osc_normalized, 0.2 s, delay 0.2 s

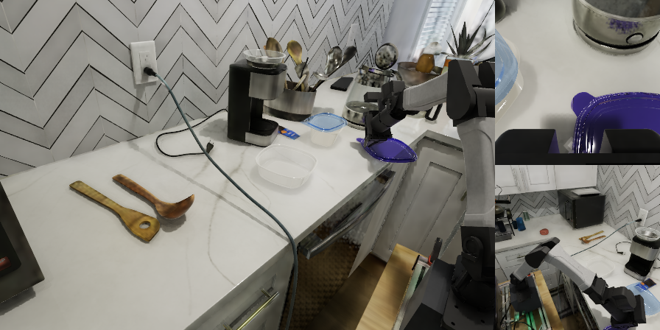R 360 -445 15, 46 -51 -73, -73 -68 1, 9. Camera 146 544 482, 50 -68 -54, -78 -63 7

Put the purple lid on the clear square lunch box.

[-0.036, 0.165, 0.183, 0.023, 0.017, 0.069, 0.96]
